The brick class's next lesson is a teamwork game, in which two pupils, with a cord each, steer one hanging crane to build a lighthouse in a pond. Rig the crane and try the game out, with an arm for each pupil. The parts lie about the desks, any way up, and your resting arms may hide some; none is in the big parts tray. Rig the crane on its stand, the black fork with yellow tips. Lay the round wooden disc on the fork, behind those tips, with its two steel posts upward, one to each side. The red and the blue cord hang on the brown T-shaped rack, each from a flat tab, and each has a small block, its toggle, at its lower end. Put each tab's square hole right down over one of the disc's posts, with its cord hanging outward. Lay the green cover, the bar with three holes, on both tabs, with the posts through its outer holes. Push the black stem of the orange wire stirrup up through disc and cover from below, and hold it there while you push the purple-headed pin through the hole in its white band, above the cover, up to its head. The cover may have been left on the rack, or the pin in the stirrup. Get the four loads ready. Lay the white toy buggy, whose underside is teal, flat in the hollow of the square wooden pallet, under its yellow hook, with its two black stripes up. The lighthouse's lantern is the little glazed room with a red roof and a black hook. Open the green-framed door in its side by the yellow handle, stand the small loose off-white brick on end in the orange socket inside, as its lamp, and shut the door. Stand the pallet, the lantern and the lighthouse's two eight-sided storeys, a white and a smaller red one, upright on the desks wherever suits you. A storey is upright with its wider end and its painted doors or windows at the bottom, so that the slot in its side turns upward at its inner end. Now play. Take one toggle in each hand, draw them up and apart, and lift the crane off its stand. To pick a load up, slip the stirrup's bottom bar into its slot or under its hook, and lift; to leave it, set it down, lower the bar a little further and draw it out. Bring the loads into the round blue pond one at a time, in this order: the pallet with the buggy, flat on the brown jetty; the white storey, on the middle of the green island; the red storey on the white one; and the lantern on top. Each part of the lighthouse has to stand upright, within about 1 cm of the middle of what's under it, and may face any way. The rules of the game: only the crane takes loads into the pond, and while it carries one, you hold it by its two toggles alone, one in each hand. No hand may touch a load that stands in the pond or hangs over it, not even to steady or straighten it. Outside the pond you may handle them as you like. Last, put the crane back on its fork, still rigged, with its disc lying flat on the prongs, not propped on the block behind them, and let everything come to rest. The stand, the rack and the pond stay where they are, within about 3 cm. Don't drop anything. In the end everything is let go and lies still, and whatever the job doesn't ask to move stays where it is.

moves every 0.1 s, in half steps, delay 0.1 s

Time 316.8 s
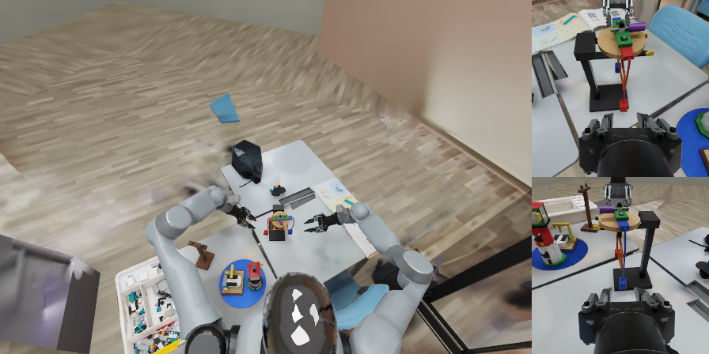C550 R554789403420559506507499600042e631713317 L491785405562578495492500400043e424672339

hold
hold
hold
hold
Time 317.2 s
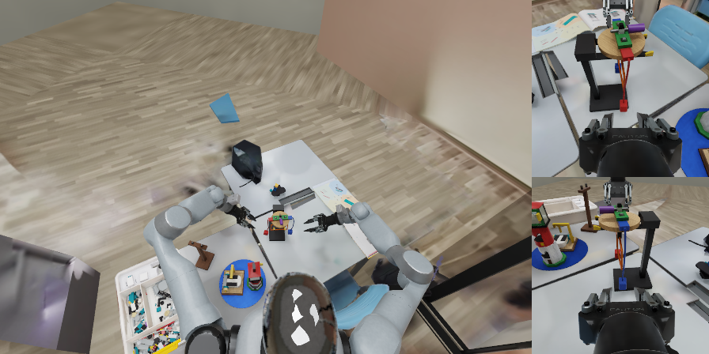C550 R554789403420559506507499600042e631713317 L490785405562579495492500400043e424672339

hold
hold
hold
hold
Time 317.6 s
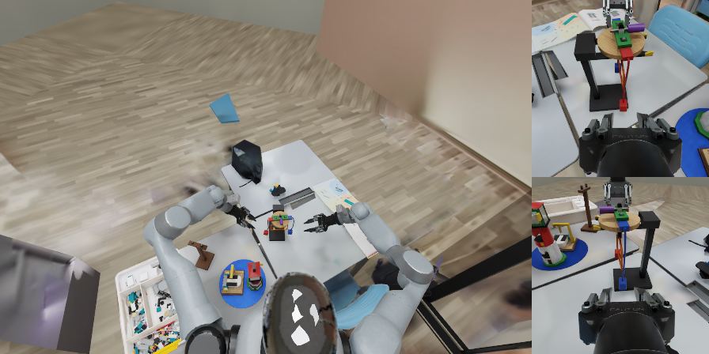C550 R554789403420559506507499600042e631713317 L490785404562579495492500400043e424672339

hold
hold
hold
hold
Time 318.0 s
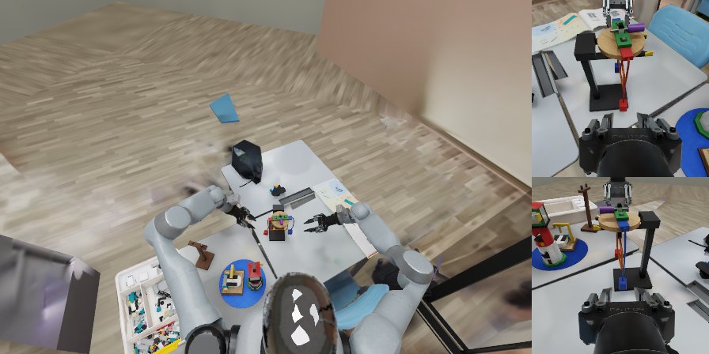C550 R554789403420559506507499600042e631713317 L490785404562579495492500400043e424672339

hold
hold
hold
hold
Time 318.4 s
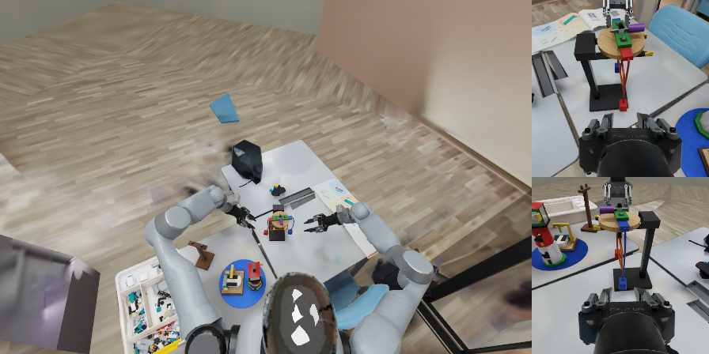C550 R554789403420559506507499600042e631713317 L490785404562579495492500400043e424672339

done
